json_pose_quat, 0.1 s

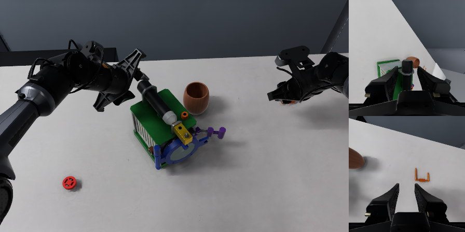R 498 -314 94, 47 13 -87, 26 -97 -1, 39. L 481 76 178, 48 -46 -75, 38 -66 65, 48. Camera -8 16 719, 59 -4 -81, -6 -100 0
{"right": {"position": [0.498, -0.314, 0.094], "rotation": [0.036, -0.959, -0.124, -0.251], "gripper": 0.039}, "left": {"position": [0.481, 0.076, 0.178], "rotation": [0.309, 0.894, 0.275, 0.175], "gripper": 0.048}}

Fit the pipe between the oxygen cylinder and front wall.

{"right": {"position": [0.513, -0.340, 0.078], "rotation": [0.033, -0.963, -0.119, -0.238]}, "left": {"rotation": [0.309, 0.893, 0.276, 0.175], "gripper": 0.049}}
